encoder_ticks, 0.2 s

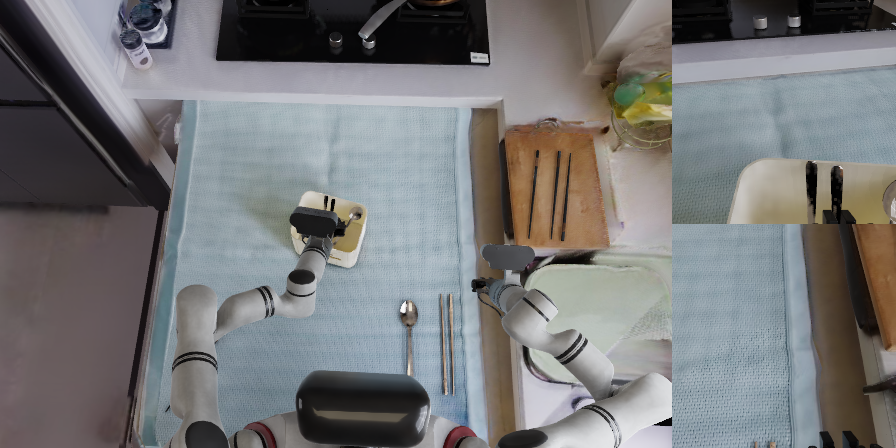R joints 23 75 -114 -111 -135 -78 229, 370 -289 143, 41 0 -91, 0 -100 0, 12. L joints -58 -103 150 67 171 47 -266, 533 69 104, 73 -13 -67, -18 -98 -1, 7. Camera 37 22 1385, 35 2 -94, 3 -100 -1
2306,2907,748,780,507,1160,4650,12,1390,876,3760,2815,3995,2581,-981,7

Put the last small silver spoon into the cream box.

2306,2907,748,780,507,1160,4650,11,1394,874,3760,2810,4001,2571,-984,22
